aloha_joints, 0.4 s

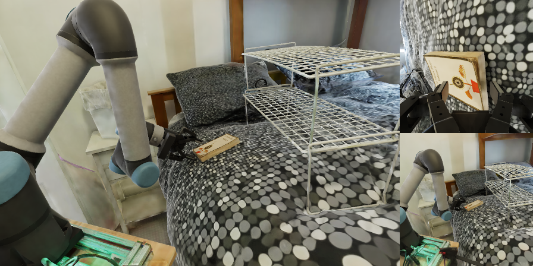R joints -208 -43 137 -236 -106 105, 501 -193 22, 55 -60 -59, -36 47 -81, 62. Camera -144 -516 424, 83 37 -42, 36 -93 -12
[-3.635, -0.757, 2.391, -4.124, -1.843, 1.824, 0.73]

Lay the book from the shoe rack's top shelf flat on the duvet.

[-3.631, -0.750, 2.403, -4.138, -1.846, 1.828, 0.73]
